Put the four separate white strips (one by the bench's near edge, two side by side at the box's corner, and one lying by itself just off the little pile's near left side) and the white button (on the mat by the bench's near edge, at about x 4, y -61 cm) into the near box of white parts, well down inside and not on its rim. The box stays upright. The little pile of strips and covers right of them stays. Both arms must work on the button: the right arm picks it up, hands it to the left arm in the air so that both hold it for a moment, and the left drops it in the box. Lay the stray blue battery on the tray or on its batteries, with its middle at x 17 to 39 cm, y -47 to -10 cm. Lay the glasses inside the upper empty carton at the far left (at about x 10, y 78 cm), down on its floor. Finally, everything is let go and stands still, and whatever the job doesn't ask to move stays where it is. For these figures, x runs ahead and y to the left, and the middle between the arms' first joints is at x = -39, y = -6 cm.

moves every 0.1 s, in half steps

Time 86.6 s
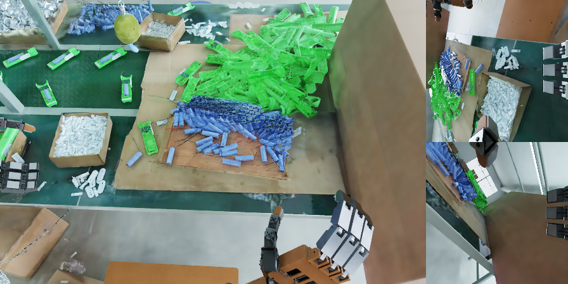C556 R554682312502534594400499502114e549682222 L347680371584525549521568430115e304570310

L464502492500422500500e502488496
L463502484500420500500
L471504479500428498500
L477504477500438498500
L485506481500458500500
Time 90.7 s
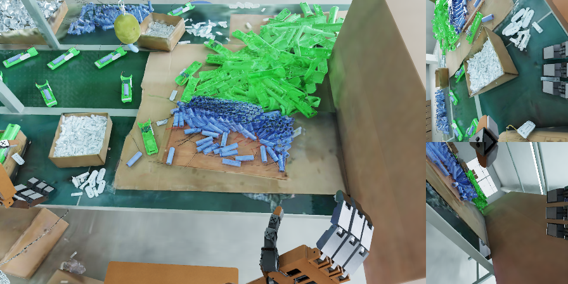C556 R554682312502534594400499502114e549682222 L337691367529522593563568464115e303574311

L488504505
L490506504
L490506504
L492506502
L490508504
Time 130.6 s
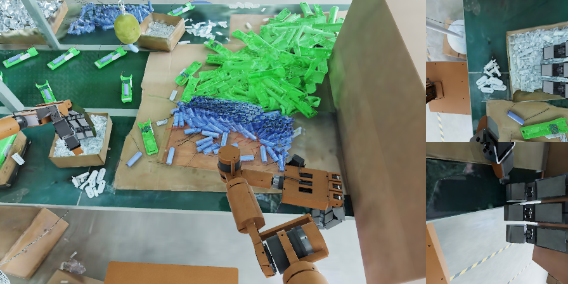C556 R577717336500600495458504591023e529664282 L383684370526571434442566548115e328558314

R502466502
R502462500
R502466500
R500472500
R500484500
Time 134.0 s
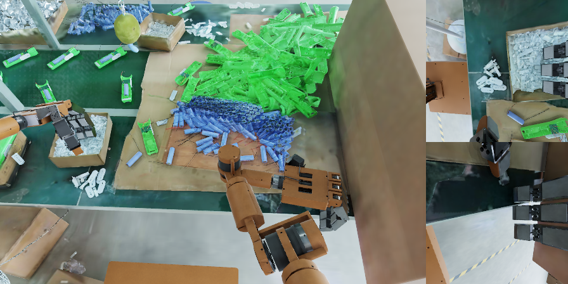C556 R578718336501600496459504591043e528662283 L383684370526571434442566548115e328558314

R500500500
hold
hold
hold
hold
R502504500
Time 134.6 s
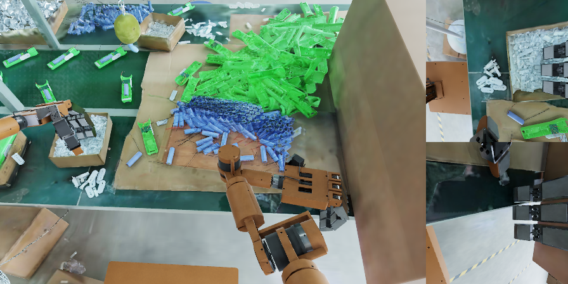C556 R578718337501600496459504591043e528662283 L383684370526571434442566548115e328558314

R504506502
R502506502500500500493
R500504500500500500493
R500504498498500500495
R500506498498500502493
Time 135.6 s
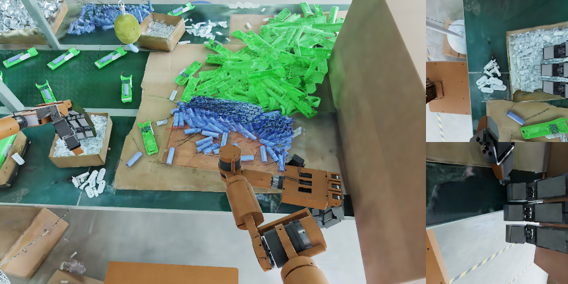C556 R578719337501600497458503591022e527661284 L383684370526571434442566548115e328558314

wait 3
R500500498
R500498498
R500498498
hold
hold
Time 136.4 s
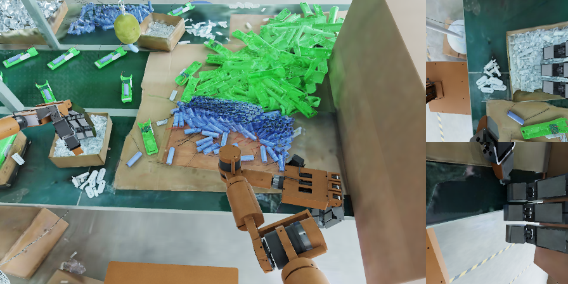C556 R578719337500600496458503591022e528662284 L383684370526571434442566548115e328558314

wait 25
R500498500
R500496502
R500496500
R500494500
R500494500
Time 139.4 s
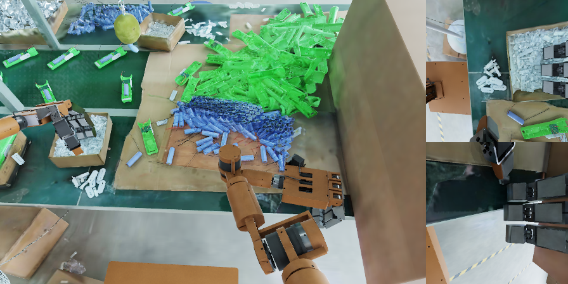C556 R578718337500600495458504591022e528662283 L383684370526571434442566548115e328558314

R500492500
R500496500
hold
hold
hold
R500494502500486498500
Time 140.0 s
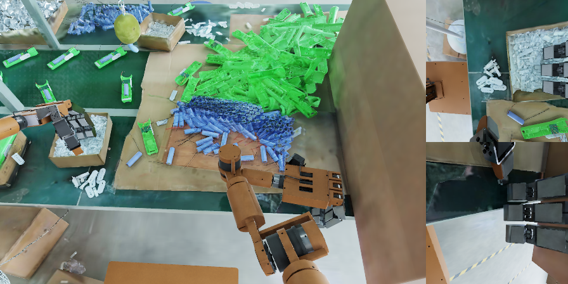C556 R578717337500600495457504590022e529664280 L383684370526571434442566548115e328558314

R500486504498472498500
R502492502496464498506
R502496502496460496506
R502500500496456496500
R502502502496454496500
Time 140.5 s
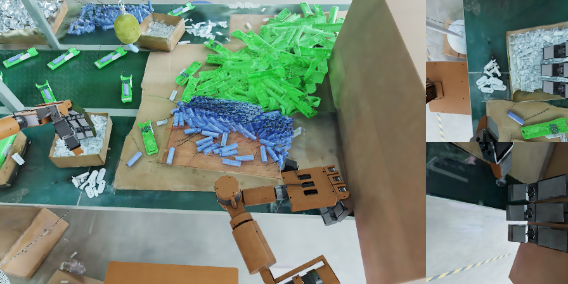C556 R578715338505600493428509568027e540677258 L383684370526571434442566548115e328558314

R502502502496454496505
R502500502496452496505
R502502500494454496500
R504502498494458496500
R502502500496462498500
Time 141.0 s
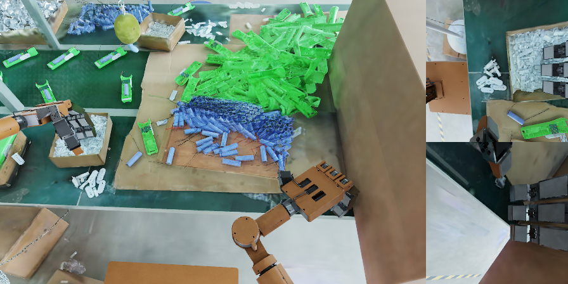C556 R578715339511599492406513533032e557681236 L383684370526571434442566548115e328558314

R502502500496466498500
R502500500498482498500
hold
hold
hold
R500502500
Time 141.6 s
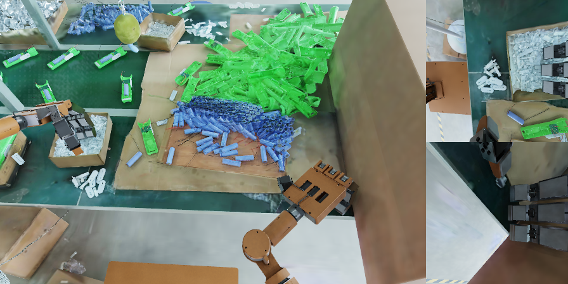C556 R578715338513599492403515521032e564680230 L383684370526571434442566548115e328558314

R502504500
R502504500
R500504502
R502504502
R502504502
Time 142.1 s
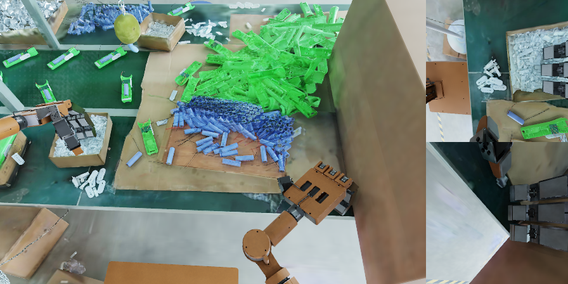C556 R578716339513599492403515521032e564680231 L383684370526571434442566548115e328558314

hold
R500504500
R500504500
R500504500
R500504500
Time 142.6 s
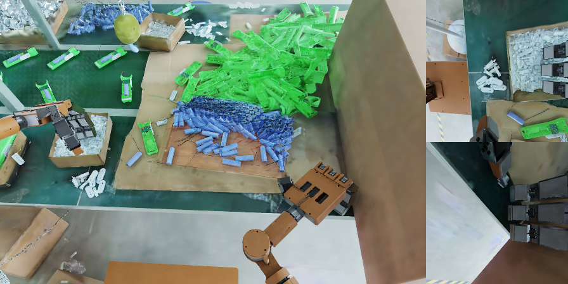C556 R578718339513599492403515521032e564680231 L383684370526571434442566548115e328558314

R500504500
R500504500
R500504500
R500504500
R500504500
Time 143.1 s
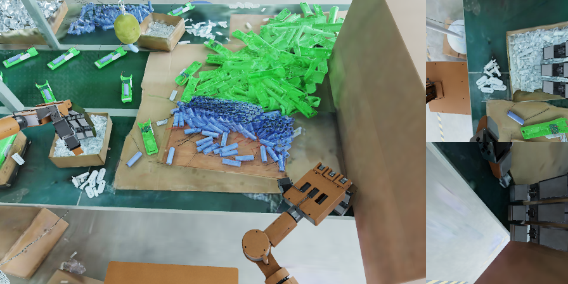C556 R578719339513599492403515521032e564680231 L383684370526571434442566548115e328558314

R500504500
R500500500
R500500500
hold
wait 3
R500500502500500500492
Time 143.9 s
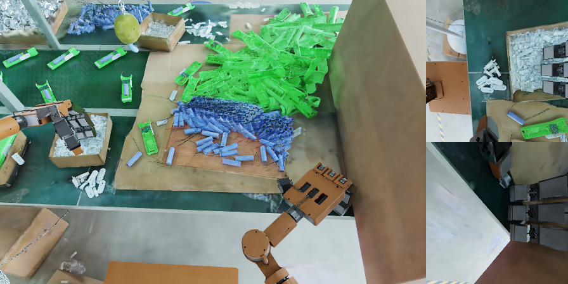C556 R578719339513599492403515521032e564680231 L383684370526571434442566548115e328558314

R500500502500500500492
R500502500
hold
R500502500
hold
hold
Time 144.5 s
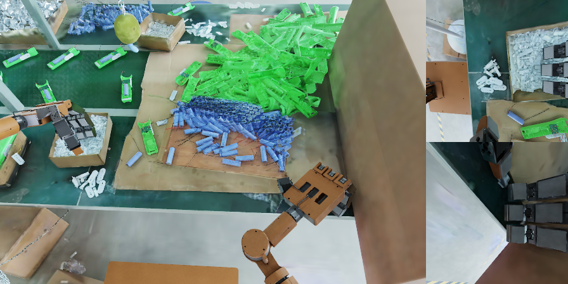C556 R578719339513599492403515521024e564680231 L383684370526571434442566548115e328558314

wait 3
R500500498500500500495
R500498498500500500495
hold
R500498502
R500494500
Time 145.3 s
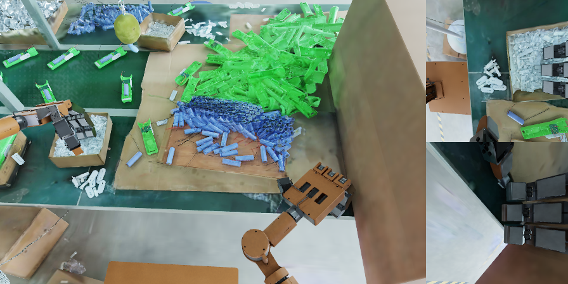C556 R578719339513599492403515521018e564680231 L383684370526571434442566548115e328558314

R500492500
R500488500
R500486500
R500492500
hold
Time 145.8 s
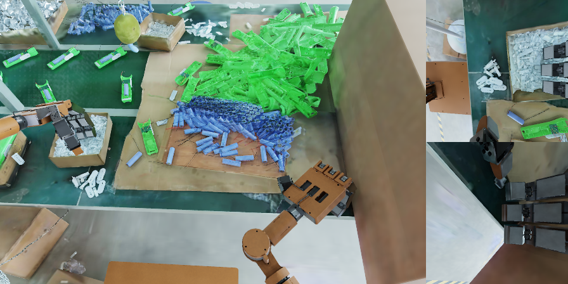C556 R578716339513599492403515521018e564680231 L383684370526571434442566548115e328558314

hold
hold
R500498498500496502513
R500498496502492504513
R502500496502492502500
R502500494500492502500
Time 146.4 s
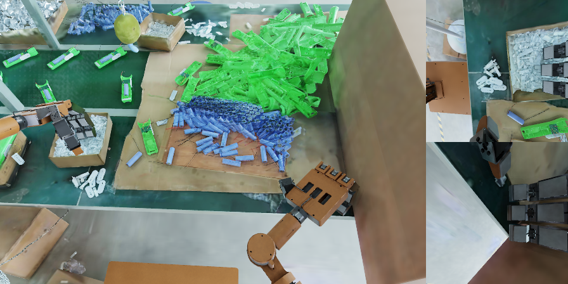C556 R578716338512599494402513517030e567679228 L383684370526571434442566548115e328558314

R500500496500492502500
R500504498
R502504500
hold
R500502500
R500504500
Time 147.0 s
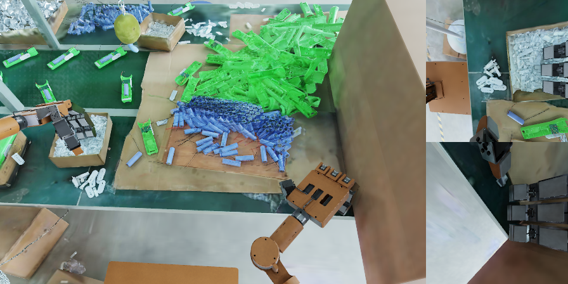C556 R578716338511599494402512514031e570678226 L383684370526571434442566548115e328558314

R500506500
R498504500
hold
R500502500
R500504500
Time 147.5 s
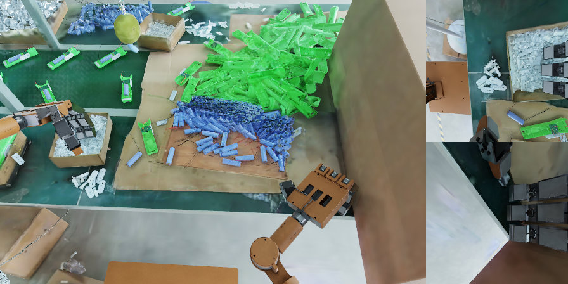C556 R578718338511599494402512514031e569678226 L383684370526571434442566548115e328558314

R500504500
R500506500
R500506500
R500504500
R500504500
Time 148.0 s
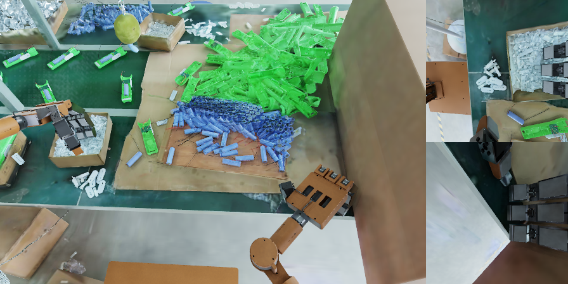C556 R578719338511599494402512514031e569678226 L383684370526571434442566548115e328558314

R500504500
hold
hold
R498498500
R498496498
hold
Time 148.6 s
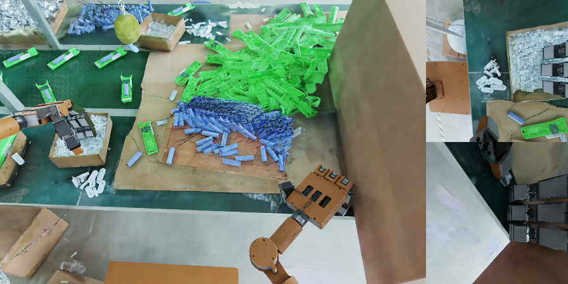C556 R578719338511599494402512514031e569678226 L383684370526571434442566548115e328558314

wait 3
R500500502
R500502502
R500502502500500500495
R500502500500500500495
hold
R500502500
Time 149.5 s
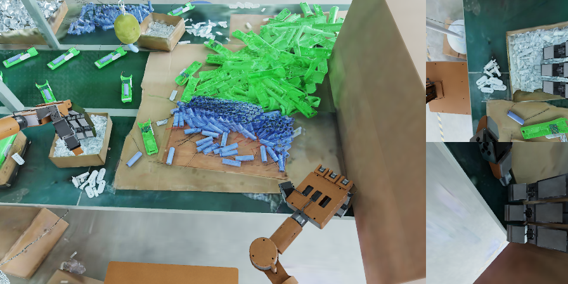C556 R578719338511599494402512514025e569678226 L383684370526571434442566548115e328558314

hold
hold
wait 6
R502502500500500504500
R502502500498500508500
R500502502498500508500
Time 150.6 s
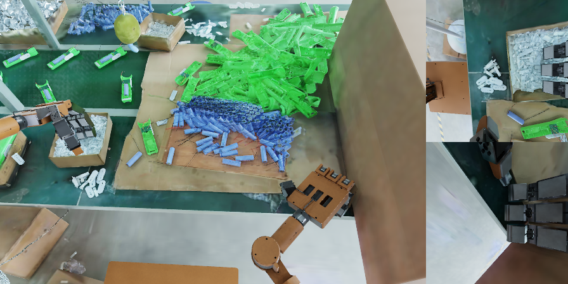C556 R578719338509599494401509514025e570678226 L383684370526571434442566548115e328558314

R500504500500500508500
hold
hold
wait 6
R500498500500500498500
R500498500500500496500
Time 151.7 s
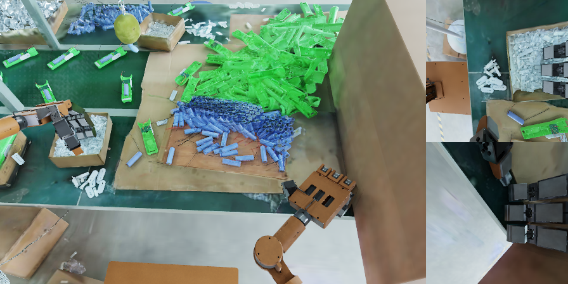C556 R578719338506600494401507514025e570678226 L383684370526571434442566548115e328558314

R500498500
R500496500
R500494500
R500494500
R500492500
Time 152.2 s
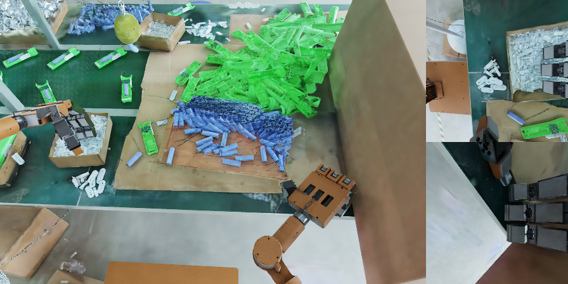C556 R578719338507600494401508513025e570678226 L383684370526571434442566548115e328558314

R500490500
R500486502
R500486500
R500492500
hold
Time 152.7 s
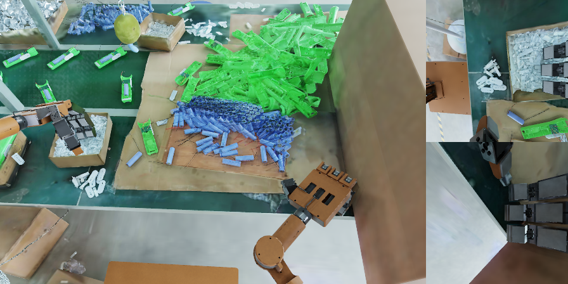C556 R578716338507600494401508513025e571678226 L383684370526571434442566548115e328558314

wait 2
R490484498500504500500
R482468497500510500500
R468458498500510500500
R460452500502508500500
R446446503502502502500
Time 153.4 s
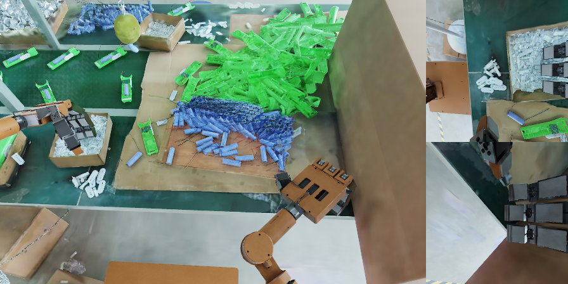C556 R571707337507599493402508520025e563680229 L383684370526571434442566548115e328558314

R436440505502498504500
R418434512506488510500
R405432517509482514500
R393430519511476517500
R381428522511472521500
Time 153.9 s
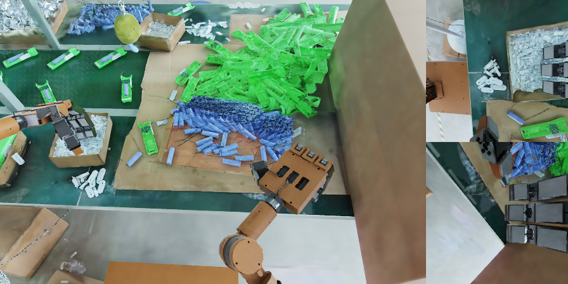C556 R547688341496600500400496506025e555682233 L383684370526571434442566548115e328557313

R379432524513470523500 L500454494
R379432526515470525500 L499408488e496424450
R377434528516468531500e469502514 L506414494500496496500e496434452
R373432532518466537500e475500513 L514434497498492492500
R374436534520464539500 L542454494487480477481
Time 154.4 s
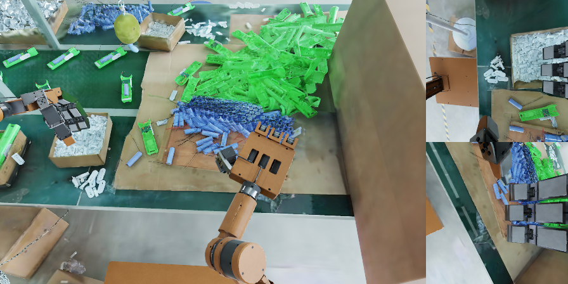C556 R513670348466594509409469473025e548682238 L385666368534567434443570543104e329545305

R372440536522462541500 L568462497480464461481
R374444534520462539500 L588472496470450451480
R375448530520464537500 L600476495463442444477
R377456526518468535500 L588480492459446446488e499522518
R379462524516470531500 L570484493460450452486e489524517
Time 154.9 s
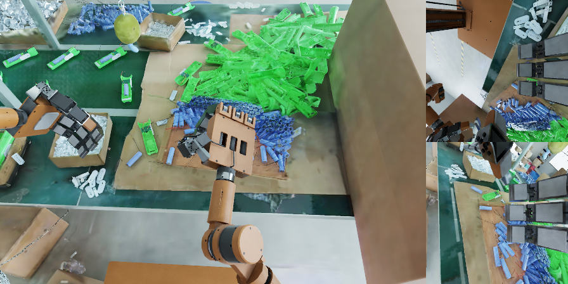C556 R479655357431572508439449439025e547681245 L408659367584520449474597495059e331547307

R381468520515474527500 L549484488452448454494
R385472518515476523500 L529488481446450455491
R393476515513478521500 L523488479446450453496
R399478515511480519500 L519490473446454457495
R406484511511482517500 L523488477458466466500
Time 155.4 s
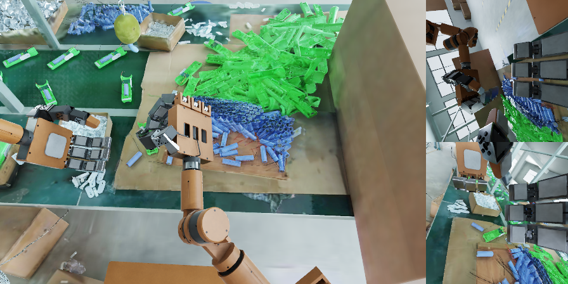C556 R449648361416554499467447422025e538680252 L416655362594467494525583450046e319556310

R414486508511482515500 L527486483471476475500
R428490508509486512500 L546478494485488489500
R438492507507488512500 L566470503
R466494504504494506500 L542482502
R494500502 L510496500
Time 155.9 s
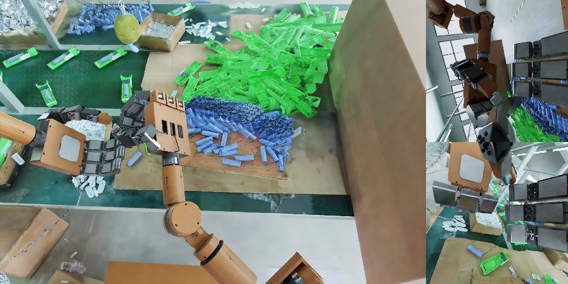C556 R434647362411546493480449416025e532678257 L427650361591459505536575445046e322558312

hold
hold
hold
L508494498
L514490493
L516490495
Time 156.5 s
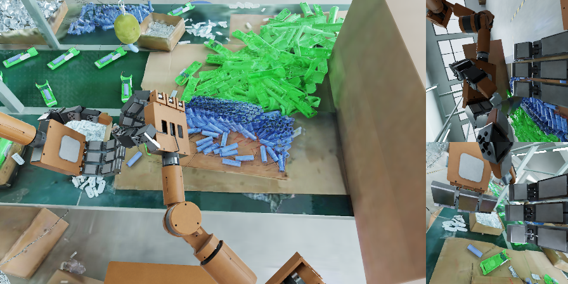C556 R434647362411546493480449416025e532678257 L428650360592460505536575445046e323557312

L518490501
L516494501
L512494501
L510494502
L508496502
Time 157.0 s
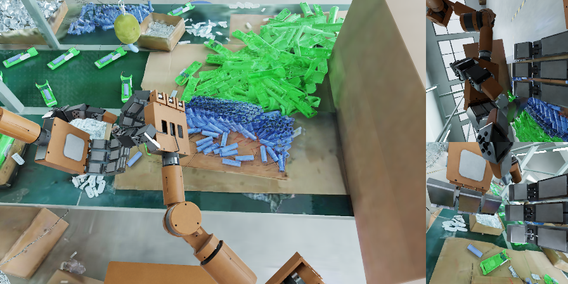C556 R434647362411546493480449416025e532678257 L432648360592460505536575445046e326556313

hold
hold
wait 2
L502498498500500500493
L504498496500500500493
L502498496500500500494
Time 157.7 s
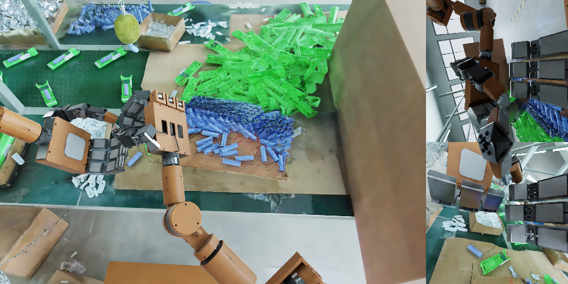C556 R434647362411546493480449416025e532678257 L432647360592460505536575445034e326556313

L500498498500500500492
hold
hold
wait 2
L500502500500500500492
L500502500500500500492
